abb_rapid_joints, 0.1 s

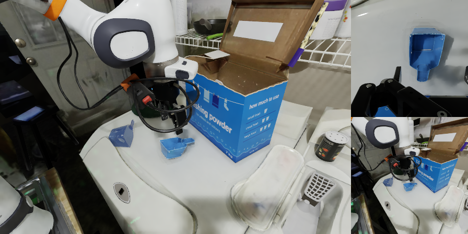R joints -7 -8 -9 -140 -3 135 -1, 465 -131 124, 5 -1 -100, 21 98 0, 87. Camera 200 -465 454, 53 63 -57, 73 -68 -7
MoveAbsJ [-7.1,-8.4,-8.7,-139.7,-2.7,135.5,-0.9], vmax, fine, tool0;
g_MoveTo 87.1;

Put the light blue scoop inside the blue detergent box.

MoveAbsJ [-7.1,-6.3,-8.9,-141.2,-2.4,139.2,-1.0], vmax, fine, tool0;
g_MoveTo 87.2;
